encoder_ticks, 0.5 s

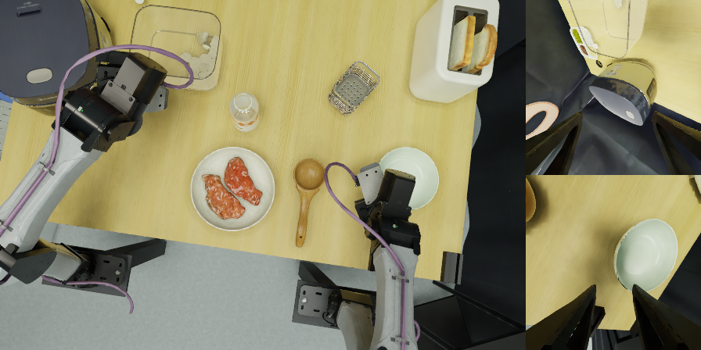R joints -5 74 44 -42 9 -38, 260 -362 92, 30 -17 -94, 48 -82 31, 47. L joints -27 105 107 -72 -41 67, 404 230 274, 54 47 -70, -82 10 -56, 89. Camera 186 -96 1052, 10 1 -100, 15 -99 0
1994,2885,2545,1575,2145,1614,47,1740,3237,3267,1223,1578,2810,89

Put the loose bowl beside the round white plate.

1969,2962,2511,1691,2106,1587,46,1740,3230,3259,1226,1575,2806,90
